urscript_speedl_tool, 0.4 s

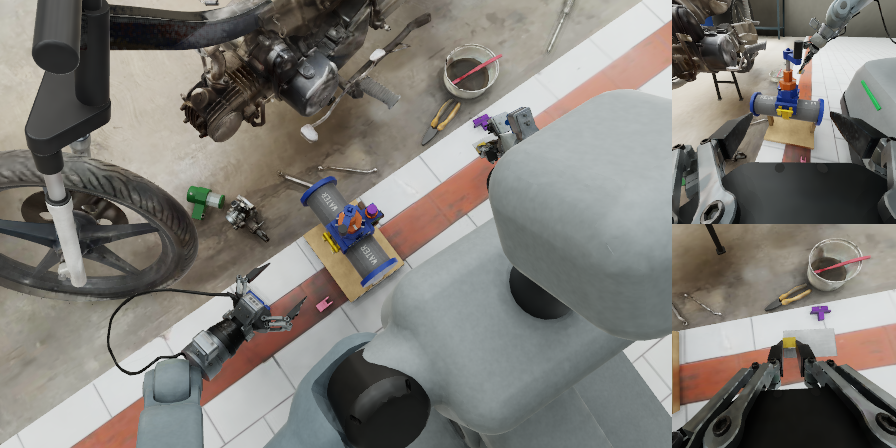R 362 1235 517, -21 89 41, 89 -1 46, 18. L -98 1076 162, 63 35 69, 74 -2 -67, 100. Camera 1376, 0 97 25, 100 0 0

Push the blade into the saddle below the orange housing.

speedl(in_tool([0.001, -0.176, -0.186, 0.46, 0.02, -0.83]), a=5) # right
rq_move(255) # right
speedl(in_tool([0.000, 0.000, 0.000, 0.00, 0.00, 0.00]), a=5) # left
rq_move(0) # left
